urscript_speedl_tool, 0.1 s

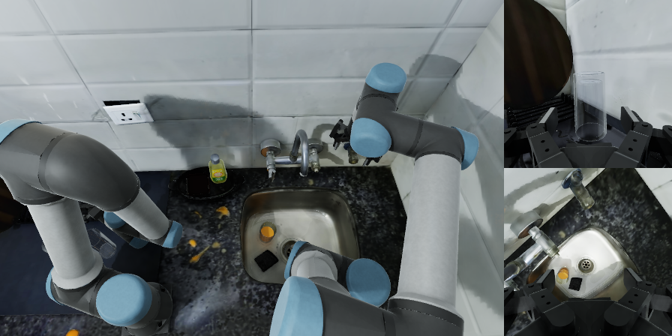R 284 731 488, 2 100 1, 79 -1 -61, 85. L -593 964 482, -83 0 56, 56 1 83, 75. Camera 1042, 0 86 52, 100 0 0

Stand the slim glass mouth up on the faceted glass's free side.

speedl(in_tool([0.000, 0.000, 0.000, 0.00, 0.00, 0.00]), a=5) # right
rq_move(0) # right
speedl(in_tool([-0.005, -0.005, 0.016, -0.01, 0.01, -0.06]), a=5) # left
rq_move(30) # left
